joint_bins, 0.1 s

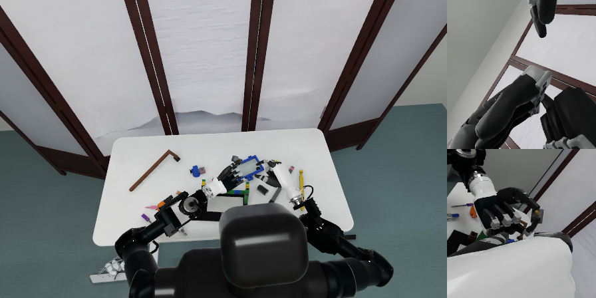R joints 13 -37 55 121 -96 -24 -13, 400 -99 310, 30 93 -19, 81 -14 57, 33, tips -18 136 187, -13 183 189, -25 143 149, -46 148 144, -68 151 138. L joints -41 17 -39 -100 -32 21 0, 438 -38 324, 56 -41 72, 53 -49 -69, 13, tips 44 122 189, 46 178 194, 49 130 148, 69 134 140, 89 138 129. Camera -104 41 1182, 57 -2 -82, -4 -100 -1

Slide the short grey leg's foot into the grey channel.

126 130 132 128 126 132 129 84 128 128 128 128 128 128 128 128 128 128 128 128 128 128 128 133 126 126 125 120 132 128 0 128 128 128 128 128 128 128 128 128 128 128 128 128 128 128
